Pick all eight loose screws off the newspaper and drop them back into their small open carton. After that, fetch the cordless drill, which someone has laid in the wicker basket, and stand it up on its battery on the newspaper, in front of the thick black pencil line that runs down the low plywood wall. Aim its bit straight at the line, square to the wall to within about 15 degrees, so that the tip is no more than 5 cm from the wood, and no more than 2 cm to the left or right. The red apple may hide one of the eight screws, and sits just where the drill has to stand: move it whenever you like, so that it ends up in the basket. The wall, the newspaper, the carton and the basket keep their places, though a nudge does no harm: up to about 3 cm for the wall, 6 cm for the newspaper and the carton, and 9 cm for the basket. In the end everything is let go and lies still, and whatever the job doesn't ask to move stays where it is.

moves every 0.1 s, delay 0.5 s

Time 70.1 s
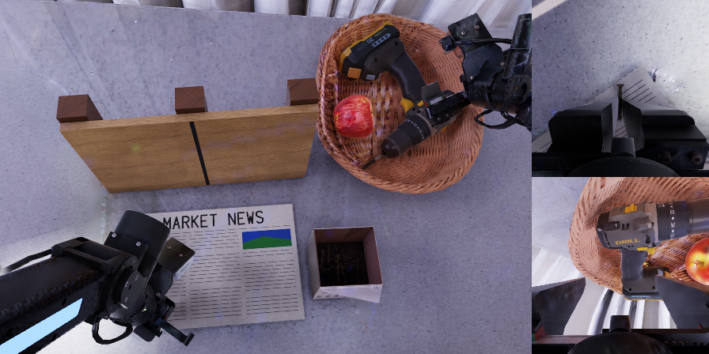C566 R576650359490576564409519463083 L460679270504600496415506553005

L494501502501500504496
L494501502501500503496
L494501503501500503496
L499494504501499503496
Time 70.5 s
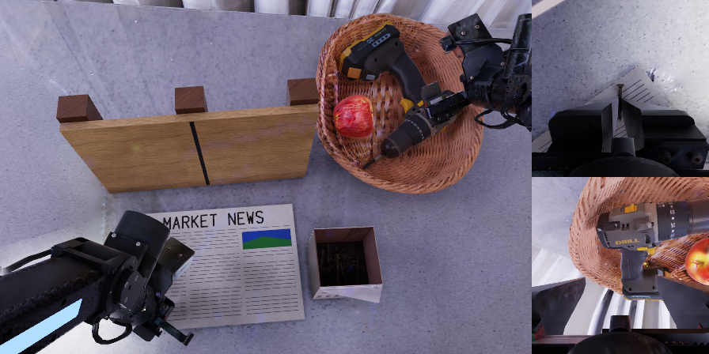C566 R576650359490576564409519463083 L459679270503600496415505553005

L503486506502499503496
L523473512503495500495
L541465517504490497495
L554463520505486495495
L558465518505483494495
L561469517504482493495
L562471516503481492495
L564475514502481491495
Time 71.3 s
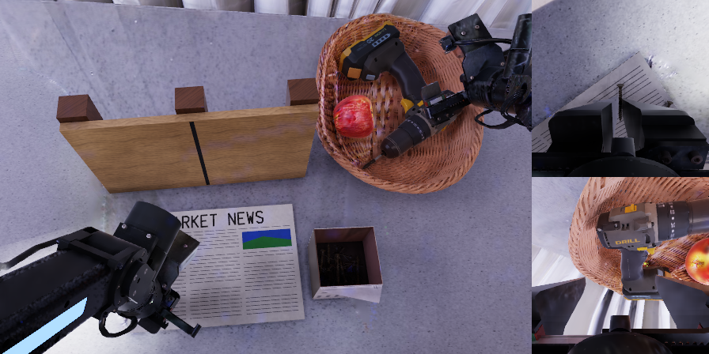C566 R576650359490576564409519463083 L463673274500600499414500550005

L566477513502481490495
L567482511500482489495
L568485511500482489495
L561497508499485490495
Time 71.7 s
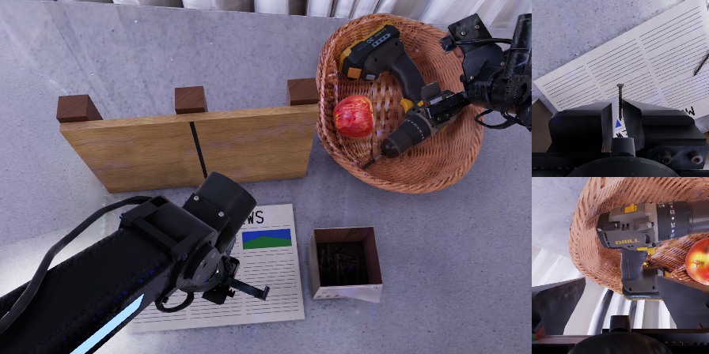C566 R576650359490576564409519463083 L486660282506599508406503534005

L553506505498488492495
L533513503498493495495
L519514502500497497495
L509508503501499498521
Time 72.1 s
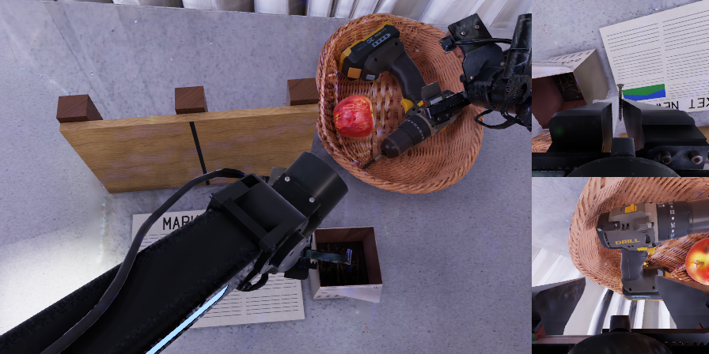C566 R576650359490576564409519463083 L511653288515598514402514513005

L506503502501500499521
L503500501501500499515
L502500501
L502499501
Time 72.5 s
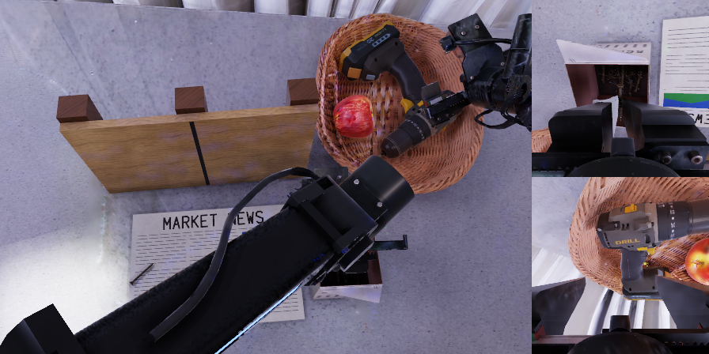C566 R576650359490576564409519463083 L528657289520597514402521500005

L503498501
L502498501
L502498501
L502498501
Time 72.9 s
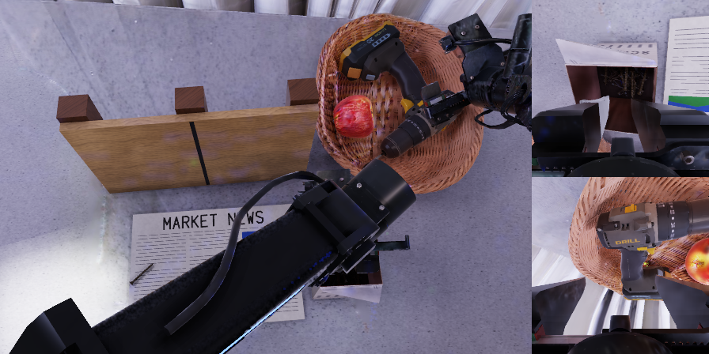C566 R576650359490576564409519463083 L529658290521597515402521500025

L501499501
L501499501
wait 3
L498488500
L496477499
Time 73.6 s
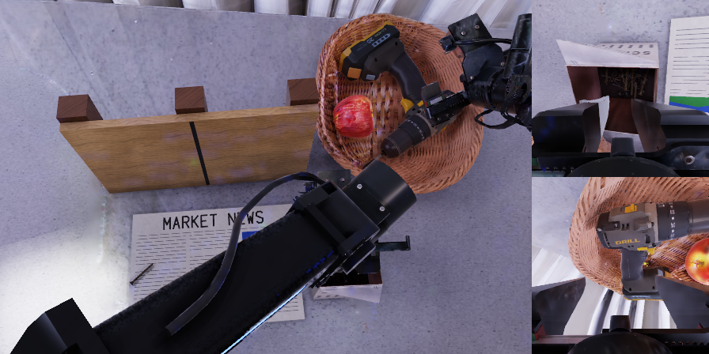C566 R576650359490576564409519463083 L529659290522596515402522500025

L475470500501505504500
L454471501501510508500
L434492503500516512500
L427512502500521514500
L426525501498524514500
L430525502498525512500
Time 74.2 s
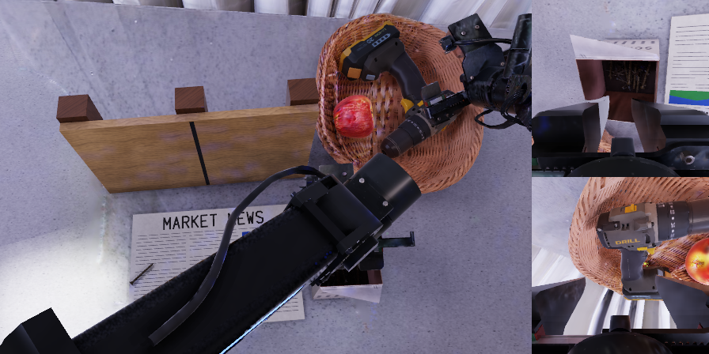C566 R576650359490576564409519463083 L528652290523596516403523501025

L433526503498525509500
L434528502497524508500
L435528501495524506500
L435528500494524505500
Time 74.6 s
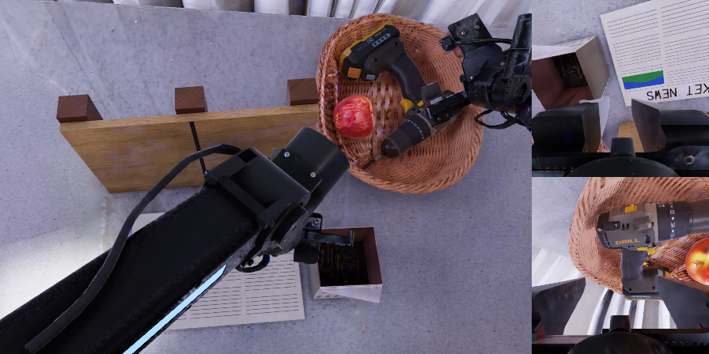C566 R576650359490576564409519463083 L505650291512598513402510519025

L442527498494522503500
L450526495494520502500
L469521493496514500500
L482517492497509500500
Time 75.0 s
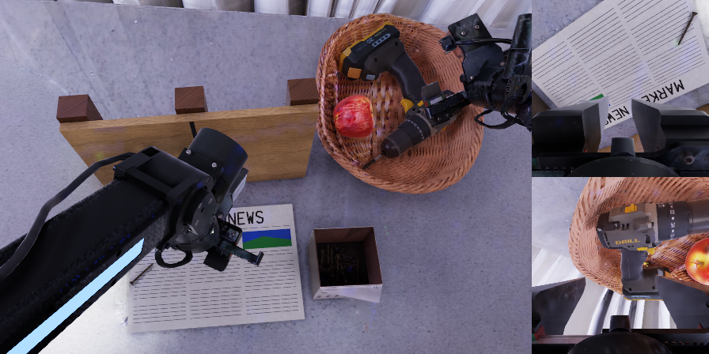C566 R576650359490576564409519463083 L478659292503600507411500545025

L495510493498505499500
L499505495499502499500
L501502496
L501502495
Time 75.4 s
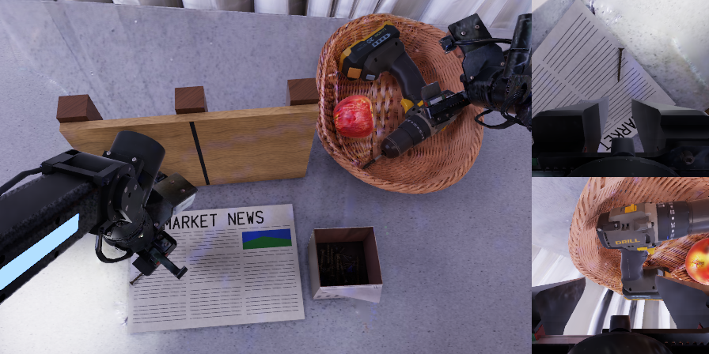C566 R576650359490576564409519463083 L456669292499600500423499564025

L501501495
L501501495
L502501496
L501501497
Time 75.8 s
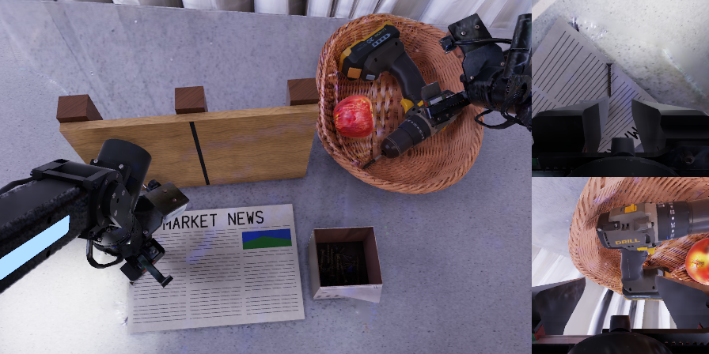C566 R576650359490576564409519463083 L453672292498600500427499568025

L501500498
hold
hold
hold
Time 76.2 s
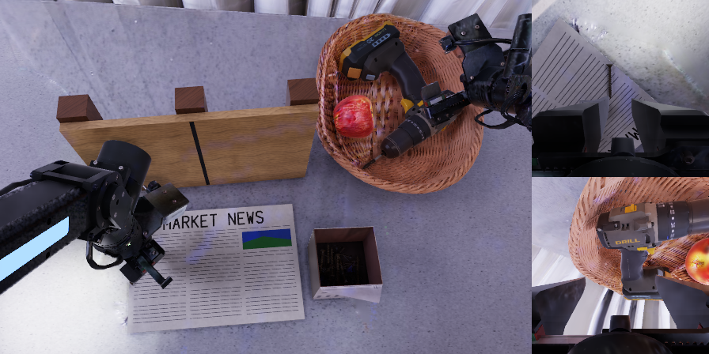C566 R576650359490576564409519463083 L453672291498600499427499568025

hold
L500502497
L500504495
L500504495
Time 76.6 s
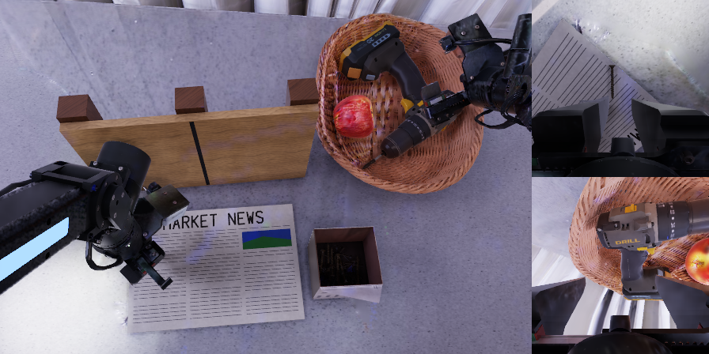C566 R576650359490576564409519463083 L453672291499600499427500568025

L500504497
L501505497
L501504498
L501504498
L501505498501500499500
L501505499
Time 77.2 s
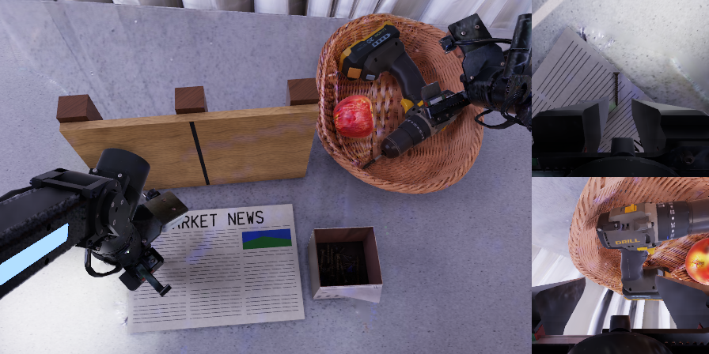C566 R576650359490576564409519463083 L452674288499600498427501568025

L501506500
L501508501
L500508500
L501508501
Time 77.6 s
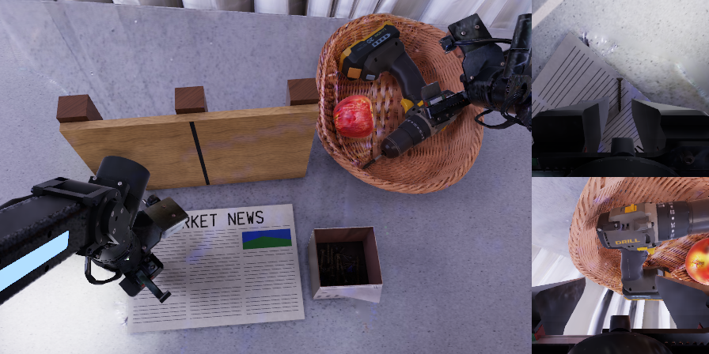C566 R576650359490576564409519463083 L452675286499600498427501568025

L501508501
L501507501
L500500500
hold
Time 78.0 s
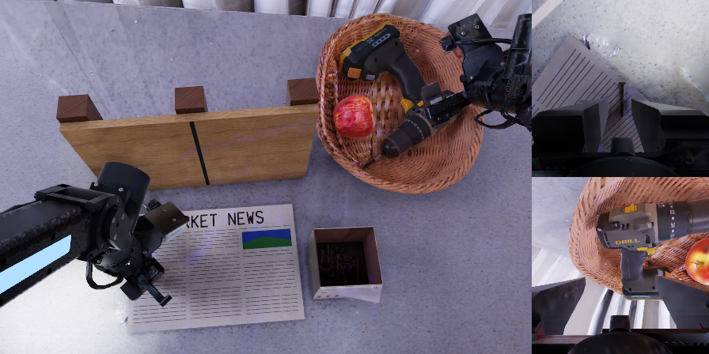C566 R576650359490576564409519463083 L452677286500600498427501568025

hold
hold
L500500500500500500475
L500500500500500500475
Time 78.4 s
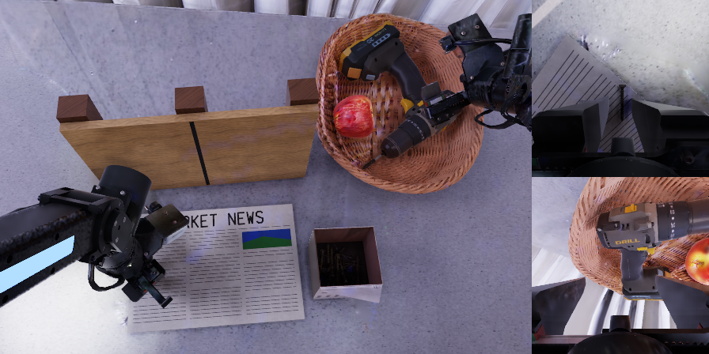C566 R576650359490576564409519463083 L452679286500600498427501568025

L499500501500500501488
L499500501500500501495
L499500501500500501495
L499500501500500501495
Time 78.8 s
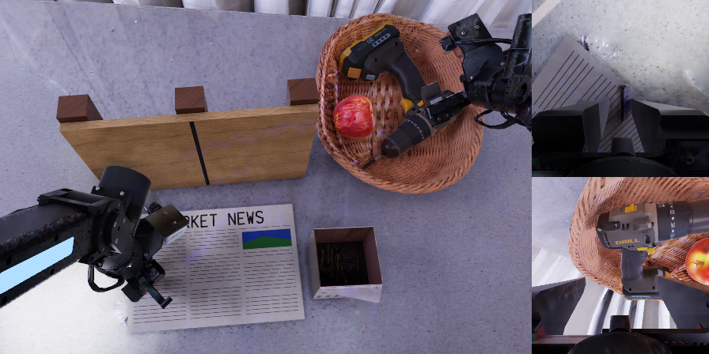C566 R576650359490576564409519463083 L453679285500600498427501568018

L504492501
L509483501
L529469501500496499495
L544461502501492498495
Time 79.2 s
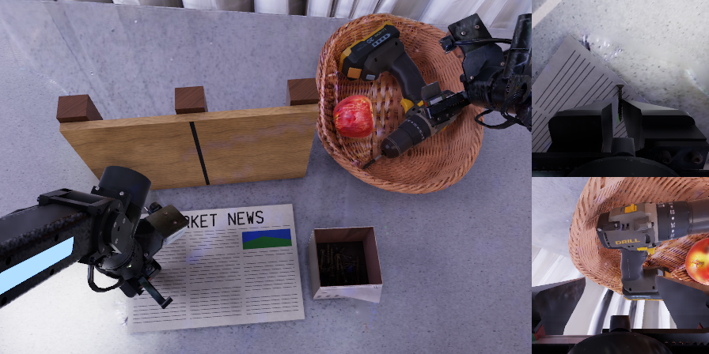C566 R576650359490576564409519463083 L453679285500600498427502568005

L557460501501486498495
L562462499501481497495
L565467498501477496495
L566471499501475496495
L567478499500474495495
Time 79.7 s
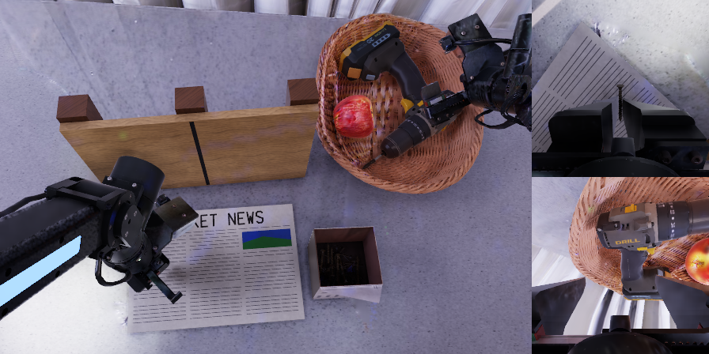C566 R576650359490576564409519463083 L459671287499600499426500568005

L568481499500474495495
L568487499499474494495
L568491500498474494495
L560501500497475494495
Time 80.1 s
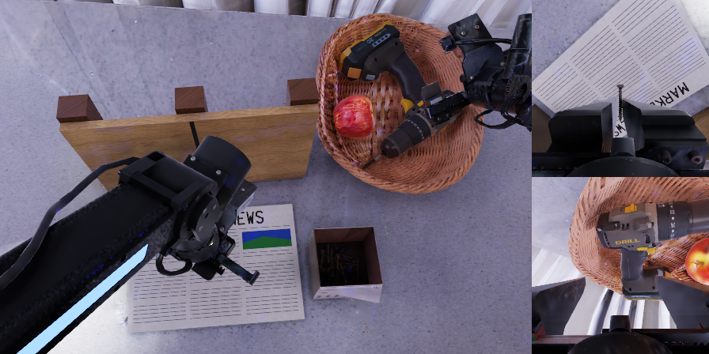C566 R576650359490576564409519463083 L484657288502600503414500552005

L552508499497477495495
L533512499498484497495
L519514500499490498495
L508508502500495499521
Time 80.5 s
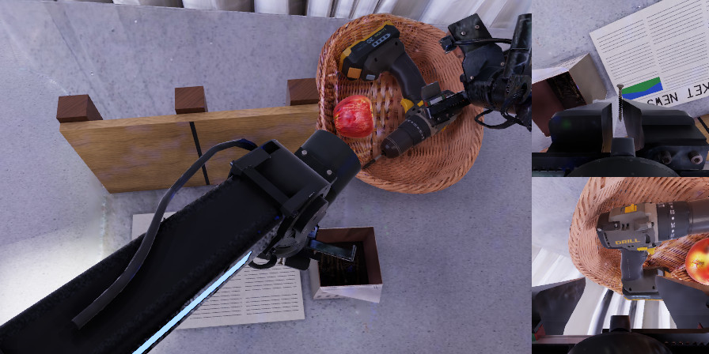C566 R576650359490576564409519463083 L511651289507600506403505525005

L505503503501498499521
L503499502501499499515
L502499502
L502499501
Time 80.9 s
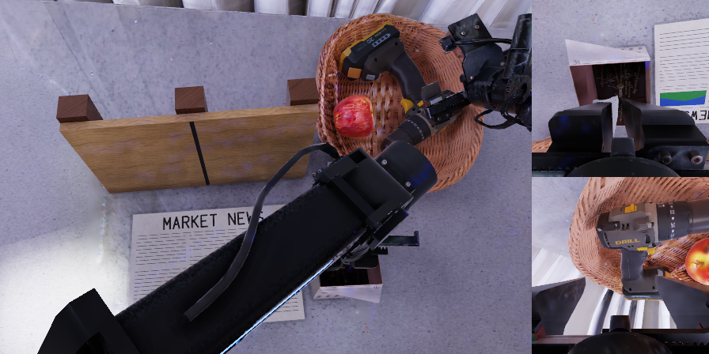C566 R576650359490576564409519463083 L529656289510599505401510501005

L502499501
hold
hold
hold
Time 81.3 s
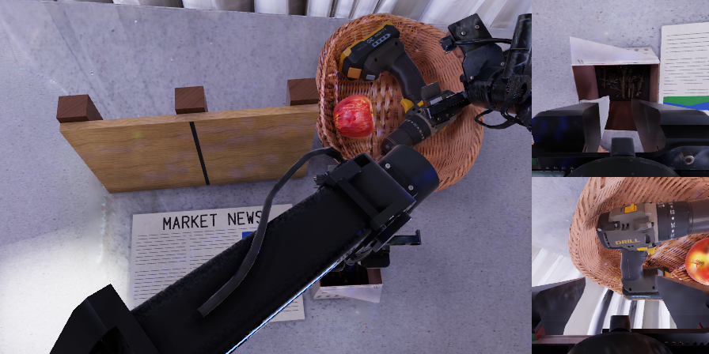C566 R576650359490576564409519463083 L530657289511599506401511499025

hold
L497488500
L494476500
L472464500499495501500
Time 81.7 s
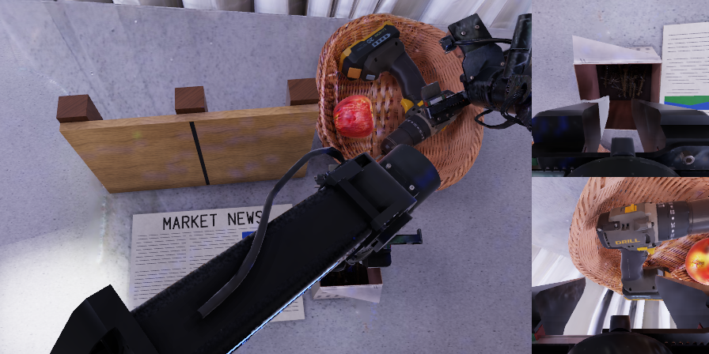C566 R576650359490576564409519463083 L530656289511599506401511499025

L451458501499491502500
L430473500497485503500
L423491498496481504500
L420503497496478505500
L422505498497478504500
L422507497497477503515
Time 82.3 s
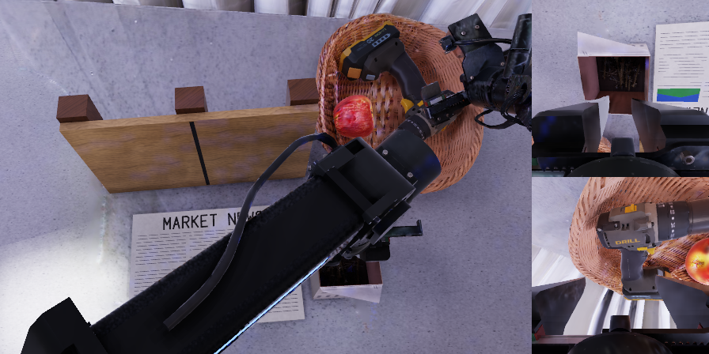C566 R576650359490576564409519463083 L525646290512599507401512495025

L421509496497477502515
L421510494497477502519
L422509493497477502512
L424508491496477502517
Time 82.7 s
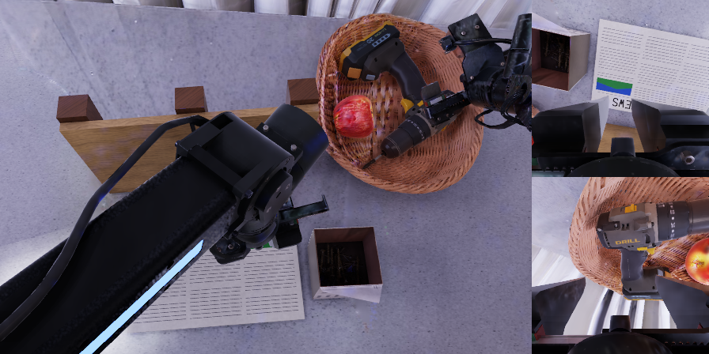C566 R576650359490576564409519463083 L495642289505600505405506470025

L425507489495478502512
L433504489496480501517
L441502488496483501511
L460501489496488500517
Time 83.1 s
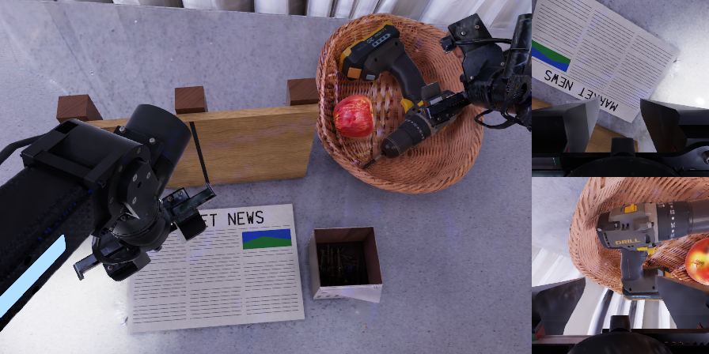C566 R576650359490576564409519463083 L461646287501600501422501438050

L473501490496492500512
L489500493497497500506
L496499496
L500499498
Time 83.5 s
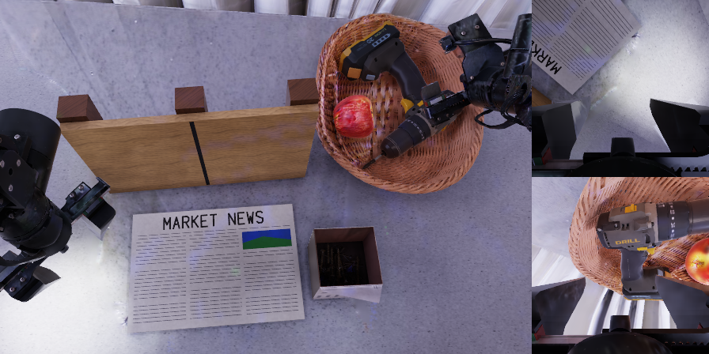C566 R576650359490576564409519463083 L437648285500600497441498419069

L500499498
L500498497
L500498497
L500499498
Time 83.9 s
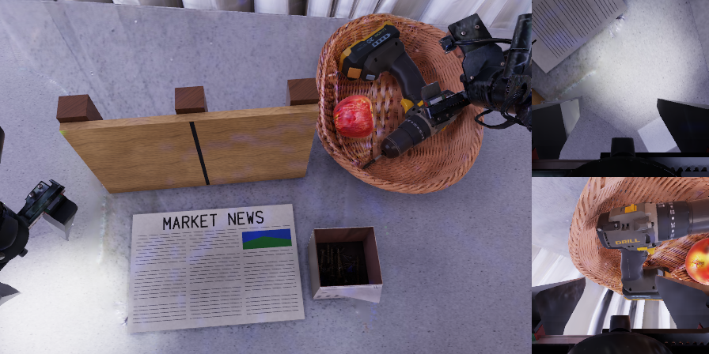C566 R576650359490576564409519463083 L428648283500600494450495414083

hold
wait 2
R496504505500499500494
R491509511500498500494
R484520520499496501491
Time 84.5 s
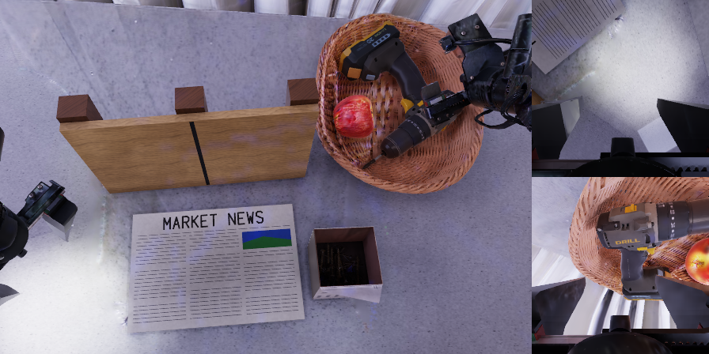C566 R576650359490576564409519463083 L428648282500600494449495414083

R480527525499495502494
R484524519499497501491
R489517513499499501493
R496506508
R499502503
hold
